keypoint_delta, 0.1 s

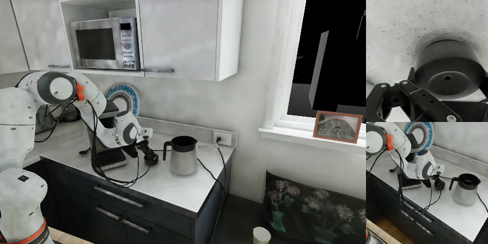R -199 623 1053, 32 91 26, -64 1 77, 81. Camera 649, -1 35 94, 100 2 0

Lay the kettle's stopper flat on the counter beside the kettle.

R499505498476500530530499469
